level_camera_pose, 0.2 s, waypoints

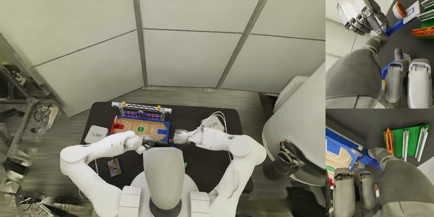R 111 1185 502, -12 95 28, 91 22 -36, 17, tips -46 -78 194, -44 -102 195, -28 -73 99, -8 -77 94, 10 -84 84. L 8 1163 481, 95 22 -21, -16 94 29, 24, tips -49 76 193, -47 108 191, -28 77 99, -7 79 94, 11 85 83. Camera 1320, 2 84 54, 100 -2 0
R528796375488595528591522464017t500500500i500500500m500500500r500500500l500500500 L502791370595522479484594529024t500500500i500500500m500500500r500500500l500500500

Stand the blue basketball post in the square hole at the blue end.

R518791378487594530589525461000 L502790370595523479484594530027t500501500i500499500
